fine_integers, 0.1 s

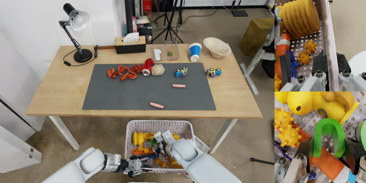R 355 -62 -64, 42 33 -84, 62 -78 0, 41. L 214 -29 -18, 4 -82 -57, -99 3 -10, 4. Camera -3 -14 863, 62 5 -78, 2 -100 -5
35496,-6173,-6422,-26925,-9398,-7869,4058,21432,-2937,-1764,15977,-17291,9377,363

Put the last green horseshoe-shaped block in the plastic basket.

35519,-6266,-6544,-26956,-9375,-7736,5222,21415,-2947,-1770,15966,-17289,9391,0
